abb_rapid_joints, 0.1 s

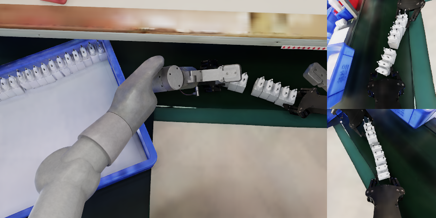R joints 35 48 -39 -53 19 8 60, 518 -337 21, 36 56 -74, 84 -54 0, 39. L joints -56 -4 69 -31 -8 7 -33, 585 -126 27, 36 -63 -69, -92 -15 -35, 47. Camera 120 17 1102, 32 1 -95, 3 -100 0
T_ROB_R: MoveAbsJ [35.2,48.2,-39.0,-53.4,18.9,8.1,60.5], vmax, fine, tool0;
T_ROB_R: g_MoveTo 39.3;
T_ROB_L: MoveAbsJ [-56.3,-4.5,68.7,-31.4,-8.3,7.5,-33.3], vmax, fine, tool0;
T_ROB_L: g_MoveTo 47.3;

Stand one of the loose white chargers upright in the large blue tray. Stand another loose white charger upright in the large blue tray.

T_ROB_R: MoveAbsJ [35.2,48.2,-39.0,-53.2,18.9,7.8,60.5], vmax, fine, tool0;
T_ROB_R: g_MoveTo 10.4;
T_ROB_L: MoveAbsJ [-55.9,-4.0,68.6,-32.4,-8.4,8.4,-32.8], vmax, fine, tool0;
T_ROB_L: g_MoveTo 10.6;
